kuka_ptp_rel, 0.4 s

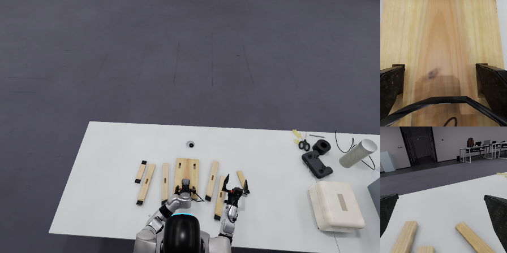R joints 9 -2 -17 -29 15 16 -5, 323 -260 163, 96 -27 9, -25 -96 -15, 85. L joints -30 1 -36 -2 -73 48 80, 319 -5 37, 65 -2 -76, -3 -100 0, 72. Camera -97 -5 1207, 57 -1 -82, 2 -100 3

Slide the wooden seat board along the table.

R: PTP_REL {A1 -9.48, A2 -0.12, A3 3.85, A4 -7.15, A5 0.64, A6 30.02, A7 -11.08}
R: GRIP(73.8)
L: PTP_REL {A1 -0.16, A2 -0.20, A3 -0.24, A4 0.46, A5 0.51, A6 -1.10, A7 -0.17}
L: GRIP(85.0)
